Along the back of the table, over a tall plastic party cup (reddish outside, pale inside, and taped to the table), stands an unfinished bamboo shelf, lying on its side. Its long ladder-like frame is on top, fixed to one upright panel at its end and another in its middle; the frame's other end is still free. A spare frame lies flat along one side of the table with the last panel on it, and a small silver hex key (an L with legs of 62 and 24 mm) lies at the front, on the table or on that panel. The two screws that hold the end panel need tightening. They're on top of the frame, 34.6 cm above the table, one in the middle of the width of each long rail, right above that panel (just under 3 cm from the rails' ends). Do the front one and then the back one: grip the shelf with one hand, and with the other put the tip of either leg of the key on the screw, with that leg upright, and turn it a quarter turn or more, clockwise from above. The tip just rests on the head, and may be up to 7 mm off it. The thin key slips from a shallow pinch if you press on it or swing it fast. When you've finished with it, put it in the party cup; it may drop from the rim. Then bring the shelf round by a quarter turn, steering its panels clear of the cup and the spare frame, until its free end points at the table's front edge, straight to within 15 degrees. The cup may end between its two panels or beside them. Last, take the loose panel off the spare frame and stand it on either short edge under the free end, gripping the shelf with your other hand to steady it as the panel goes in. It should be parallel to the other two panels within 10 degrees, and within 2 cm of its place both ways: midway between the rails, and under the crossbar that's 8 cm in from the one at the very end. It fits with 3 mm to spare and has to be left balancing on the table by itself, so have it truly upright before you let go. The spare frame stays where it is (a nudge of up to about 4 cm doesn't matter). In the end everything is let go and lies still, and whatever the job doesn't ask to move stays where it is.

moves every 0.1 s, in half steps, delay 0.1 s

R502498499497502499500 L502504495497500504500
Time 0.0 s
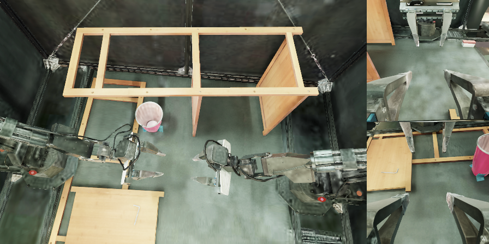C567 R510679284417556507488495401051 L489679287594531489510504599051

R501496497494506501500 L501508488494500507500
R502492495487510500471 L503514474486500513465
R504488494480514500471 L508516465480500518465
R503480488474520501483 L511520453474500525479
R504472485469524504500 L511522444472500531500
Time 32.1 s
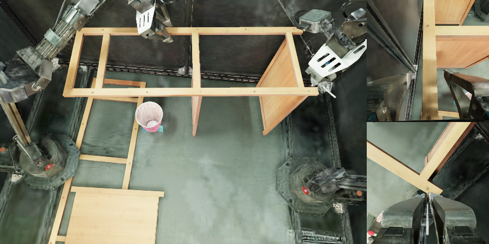C567 R585627327500600502419501442003 L495639378563577500499500600050

R500508500
R500506500
R500506500
R500506500
R500504500
R500504500
R500504500
R499504498
R499504498
R500504500
R500504500
R499504498
R499504498
R500504500 L498500501500500500460
R499504498 L499500498500500500460
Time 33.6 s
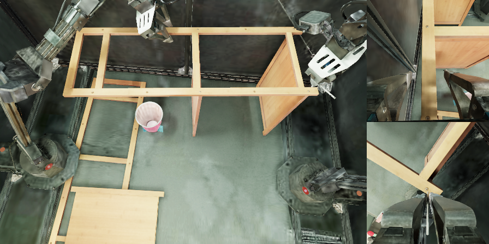C567 R586627327500600502419501442003 L495639378563577500499500600044

R500504500 L500500500500500500464
R499504498 L500502500500500500482
R499504498 L498500501500500500482
R500504500 L498500501500500500482
R499504498
R499504498
R499504498
R499504498
R499504498
R499504498
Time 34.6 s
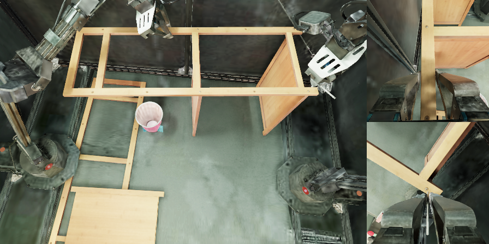C567 R586628327500600501419501442003 L495639378563577500500500600020

hold
hold
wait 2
R498504501
R500508500
R500512500
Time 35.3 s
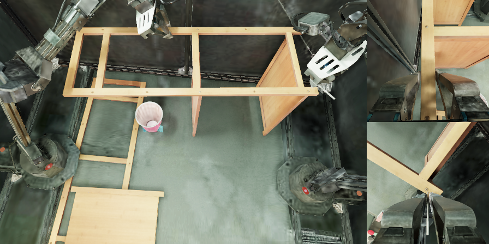C567 R586628327501600500419501442003 L495639378563577500500500600020

R500514500
R498514501
R498514501
R500514500
R500510500
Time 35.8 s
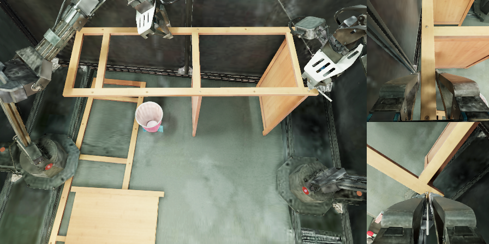C567 R586632327501600500419501442003 L495639378563577500500500600020

R500508500
R500506500
R500506500
R500506500
R500506500
R498506501
R500506500
R500506500
R498506501
R500506500
R500506500
R500506500
R500506500
R498506501
R498506501497504499497
R500506500497508499497
R500506500495520498497
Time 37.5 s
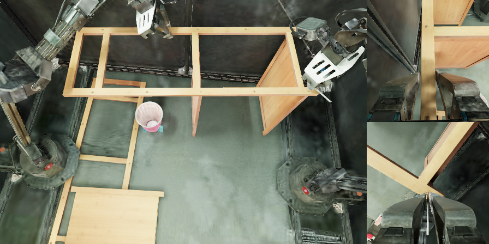C567 R586632327500600502418501443003 L495639378563577500500500600020

R500506500495528498497
R499506503497538499497
R500506504497542499497
R500506504497544499497
R500506504497546499497
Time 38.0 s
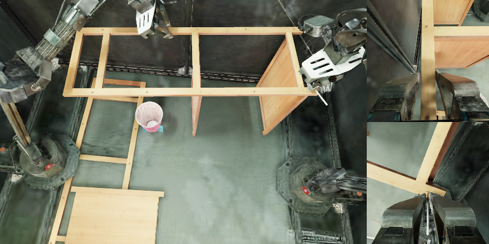C567 R586632327500600502406500465003 L495639378563577500500500600020

R502506504497546499497
R502506504497546499497
R502506504497546499497
R500506504497546499497
R502506504497546499497
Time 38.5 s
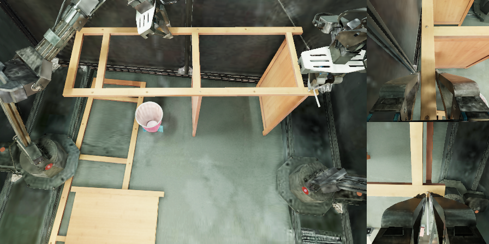C567 R586632327499600501400499500003 L495639378563577500500500600020

R502506504496546497497
R502506504499546498497
R502506504499546498497
R502506504499546498497
R502506504496546497497
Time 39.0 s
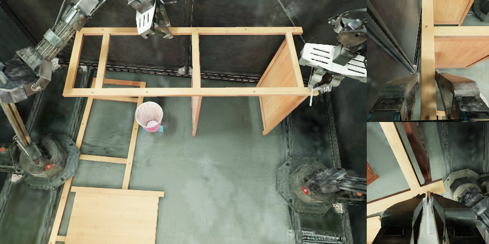C567 R586632327499600502407499536003 L495639378563577500500500600020

R502506504496546497497
R503506505496548497497
R504506505497546499497
R502506504499546498497
R502506504499546498497
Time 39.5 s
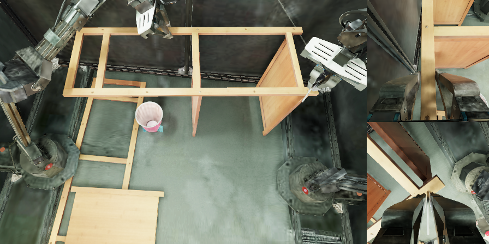C567 R586632327499600501423499564003 L495639378563577500500500600020

R504506503498546496497
R504506503496546497497
R503506501496546497497
R501506502496542497497
R501506502499536498497
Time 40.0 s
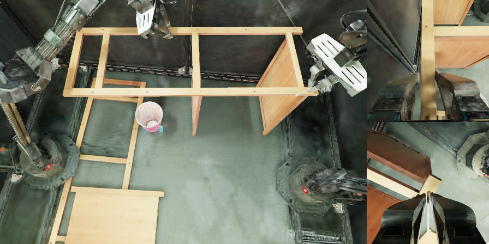C567 R586632327499600501454498589003 L495639378563577500500500600020

R501506502497526499497
R501506502496518497497
R501506502496510497497
R502506504498506496497
R500506504
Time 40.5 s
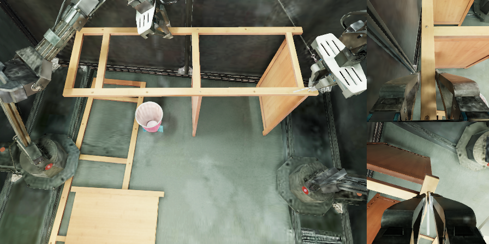C567 R586632327499600502469498595004 L495639378563577500500500600020

R499506503
R501506502
R501506502
R501506502
R501506502
R501506502
R502506504
R502506504
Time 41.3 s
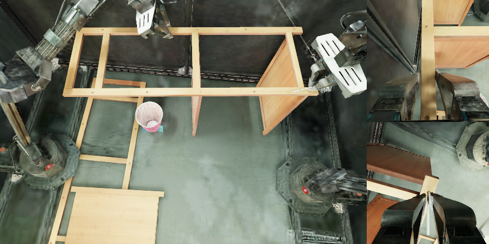C567 R586632327499600502470498595004 L495639378563577500500500600020

R502506504
R502506504
R502506504
R502506504
R502504504
R502504504
R501504502
R501498502
R502492504
R501480506497496499497
R497468512500492500497
R496460524504480503497
R496460533506472504497
R496468544506464504497
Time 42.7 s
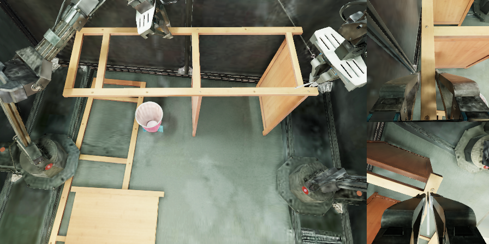C567 R586628329501600500462501592004 L495639378563577500500500600020

R495474551508460503497
R498478556509456505497
R498480556511456504497
R500480555511456504497
R500482555510456502497
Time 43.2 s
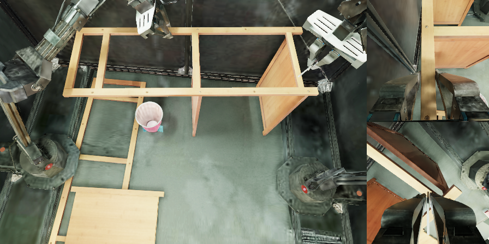C567 R585625340500600502433498575004 L495639378563577500500500600020

R502482556510456502497
R503482558512456501497
R507484557512456501497
R506484555512456501497
R509484556512456501497
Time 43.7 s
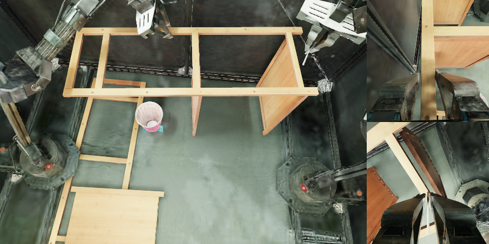C567 R585625352499600506411496546004 L495639378563577500500500600020

R510486555512454501497
R511488552513456500497
R512488549513458498497
R509488547513466500497
R505488544513472500497
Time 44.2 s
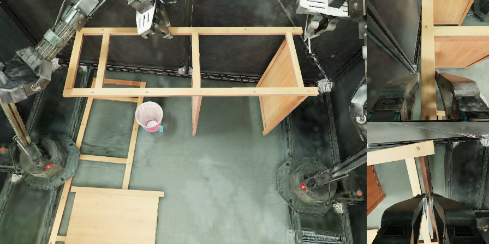C567 R587626364498600509401497513004 L495639378563577500500500600020

R502490537512484503497
R497490532512490503497
R494492529513496505497
R494492529513498505497
R497486517511498504497
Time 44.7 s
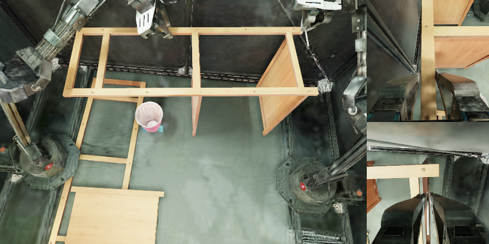C567 R587628372497599513400497503004 L495639378563577500500500600020

R498488514510498502497
R496486515511498504497
R494486516511498504497
R498482510511498504497
R498482510509498505497
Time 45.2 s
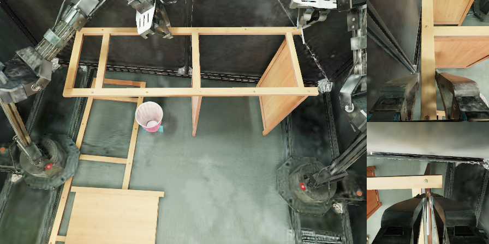C567 R586629376497599515400496503004 L495639378563577500500500600020

R497482512511498504497
R497486512511498504497
R498482510511498504497
R499482507508498503497
R499484503505498502497
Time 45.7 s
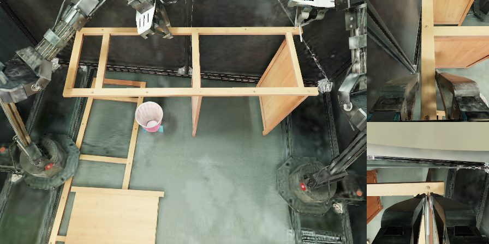C567 R586630378496598517400495503004 L495639378563577500500500600020

R502480499508498503497
R501478497508498503497
R501478497508498503497
R502478495508498503497
R502478495506498504497
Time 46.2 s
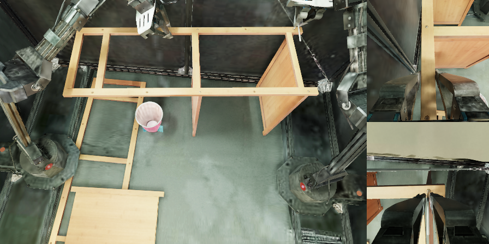C567 R585631379496598517400495503004 L495639378563577500500500600020

R502478495506498504497
R502476495508498503497
R502476495508498503497
R503476496508498503497
R502476495508498503497
R502476495508498503497
R502476495508498503497
R503478496508498503497
R502480495505498502497
R502482495
R503482496
R502484499
R502488499505498502497
R502490499
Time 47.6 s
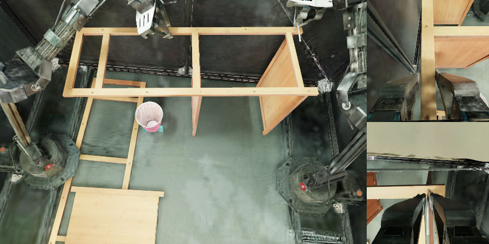C567 R585631379496598517400495503004 L495639378563577500500500600020

R502488499503498501497
R502490499
R502490499
R500492500501498502497
R501494497
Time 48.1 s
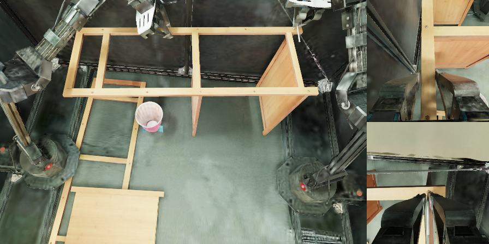C567 R585632379496599516400496503004 L495639378563577500500500600020

R500496500
R502500499498498501497
hold
R502500499
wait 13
R502500499498504501497
R502500499498508501497
R502500499497518504497
R501500497498526505497
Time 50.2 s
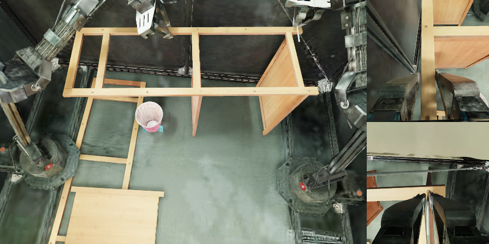C567 R585632380497599515400496506004 L495639378563577500500500600020

R502500499499536507497
R502500499499542507497
R502500499497544508497
R504498498497544508497
R501500497497542508497
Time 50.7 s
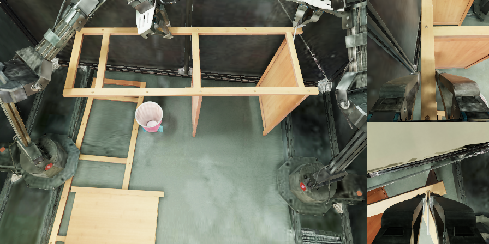C567 R585632380497599515407491536004 L495639378563577500500500600020

R502500499497542508497
R504500498497544508497
R501500497499544507497
R503498496499544507497
R501500497497542508497
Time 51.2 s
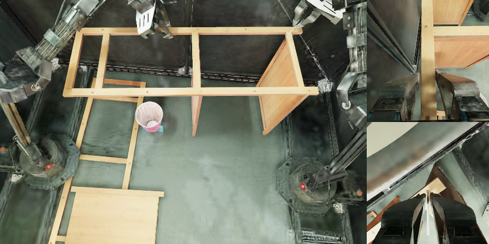C567 R586632379496599515426487566004 L495639378563577500500500600020

R501500497497544508497
R503500496497544508497
R503500496499544507497
R503500496499544507497
R503500496496544506497
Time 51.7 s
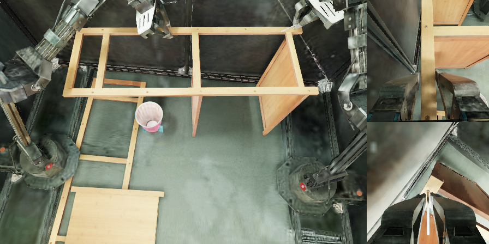C567 R586632379496599516455484588004 L495639378563577500500500600020

R501500497496542506497
R501500497496542506497
R501500497497544508497
R501502497497544508497
R500500496497544508497
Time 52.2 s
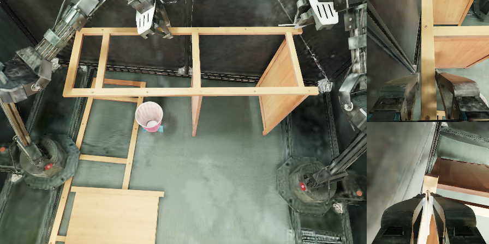C567 R586632379496599515486484598004 L495639378563577500500500600020

R502500495498544505497
R502500495498542505497
R500500496498538505497
R500500496498534505497
R500500496497524504497
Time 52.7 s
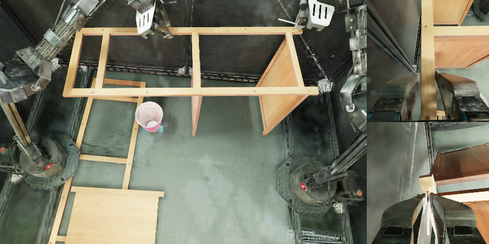C567 R586632379496599516524486596004 L495639378563577500500500600020

R500500496497516504497
R500500496498508501497
R500502496
R500502496
hold
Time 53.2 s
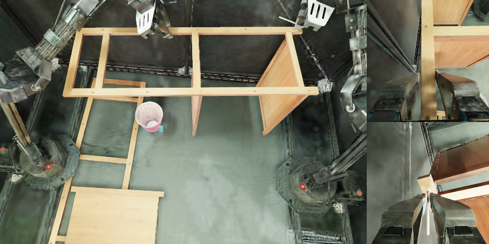C567 R586632379496599516533486593004 L495639378563577500500500600020

R500498496
R500498496
R500498496
R500500496
R500500496
R500500496
R500498496
R500498496
R500500496
R500500496
R500494496501500502497
R500486496
R495472489507498501497
R491460482513496500497
R476450463521490497497
R462440438526484494497
R465448446522484494497
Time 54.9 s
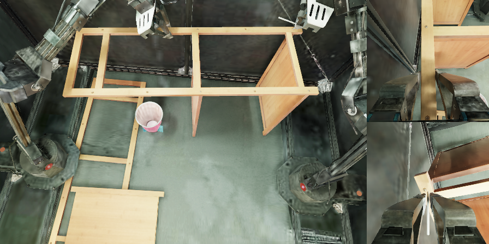C567 R584630376498598519530482594004 L495639378563577500500500600020

R466458443519484493497
R467468438519484489497
R457466427520480486497
R468470446516484492497
R471474447516484492497
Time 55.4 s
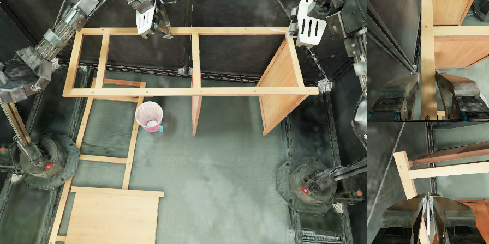C567 R575625364504595530516470594004 L495639378563577500500500600020

R470476446519484489497
R457470432520478486497
R451470428520476486497
R453472429522476485497
R461476436520478486497
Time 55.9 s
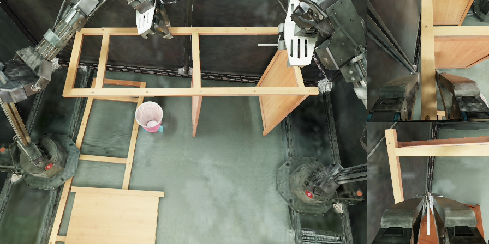C567 R566623352509591541499459591004 L495639378563577500500500600020

R459476437519478484497
R458476438521478483497
R463478445517480485497
R461478445518478487497
R458480444521476483497
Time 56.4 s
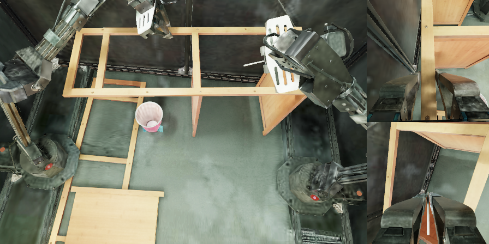C567 R555620339513583554477449583004 L495639378563577500500500600020

R464484453517480485497
R460486453517478485497
R454490453519476480497
R460492462516480483497
R454496458516476483497
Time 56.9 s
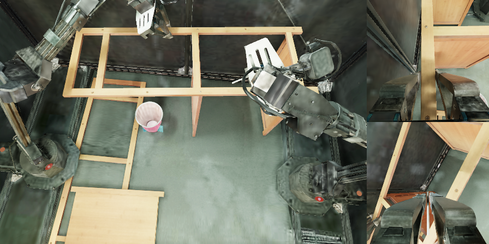C567 R545619329513573567458443571004 L495639378563577500500500600020

R452494459519474480497
R462494467515480484497
R459498464516478483497
R452502465521474479497
R438508458524468475497
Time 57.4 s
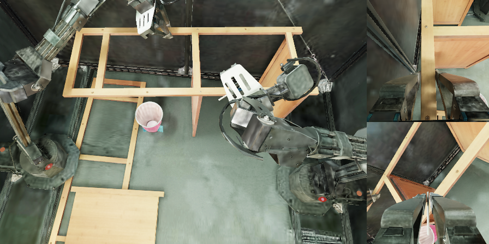C567 R535620321512563577440443556004 L495639378563577500500500600020

R433510456524466475497
R434514463524468475497
R436518468526468475497
R434524473526468475497
R435528475524468475497
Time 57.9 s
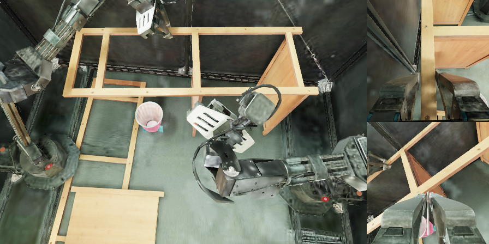C567 R520625313503547588418451529004 L495639378563577500500500600020

R435534480524468475497
R437536483524468475497
R455522490517478485497
R458526491516478486497
R454532495517476485497
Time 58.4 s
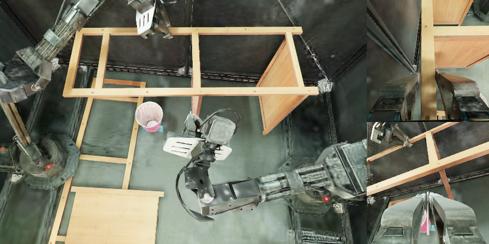C567 R508634309492534594407463505004 L495639378563577500500500600020

R457530494516478486497
R456532496516478486497
R454538497516478483497
R453540498516478483497
R454542502517480485497
